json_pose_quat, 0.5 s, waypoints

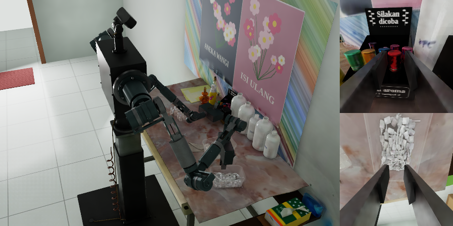R 447 -348 117, -1 -1 -100, -27 -96 1, 22. L 745 179 71, 97 23 -6, 23 -97 -1, 26. Base. Camera -257 -1432 1303, 30 77 -56, 93 -36 0
{"right": {"position": [0.447, -0.348, 0.117], "rotation": [0.004, 0.991, -0.135, -0.006], "gripper": 0.022}, "left": {"position": [0.745, 0.179, 0.071], "rotation": [0.082, -0.723, -0.081, -0.681], "gripper": 0.026}, "base": [0.000, 0.000, 0.000]}

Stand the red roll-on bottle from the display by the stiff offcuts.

{"right": {"position": [0.448, -0.348, 0.122], "rotation": [0.004, 0.990, -0.139, -0.003]}, "left": {"position": [0.752, 0.181, 0.070]}}
